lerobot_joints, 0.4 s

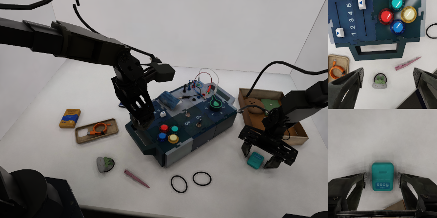R joints 7 17 49 -2 23 41, 265 -255 13, -1 0 -100, 53 85 0, 55. L joints -38 -8 39 2 50 12, 243 107 190, 13 -9 -99, -81 -59 -5, 70. Camera -95 -9 586, 68 10 -72, 14 -99 0
{"right_j1.pos": 7.2, "right_j2.pos": 17.0, "right_j3.pos": 49.3, "right_j4.pos": -1.6, "right_j5.pos": 23.0, "right_j6.pos": 40.8, "right_grip.pos": 78, "left_j1.pos": -37.6, "left_j2.pos": -8.2, "left_j3.pos": 38.8, "left_j4.pos": 1.8, "left_j5.pos": 50.2, "left_j6.pos": 12.4, "left_grip.pos": 99}

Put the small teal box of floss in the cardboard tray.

{"right_j1.pos": 7.2, "right_j2.pos": 17.0, "right_j3.pos": 49.0, "right_j4.pos": -1.6, "right_j5.pos": 23.0, "right_j6.pos": 40.7, "right_grip.pos": 74, "left_j1.pos": -37.6, "left_j2.pos": -8.2, "left_j3.pos": 38.8, "left_j4.pos": 1.8, "left_j5.pos": 50.2, "left_j6.pos": 12.4, "left_grip.pos": 99}
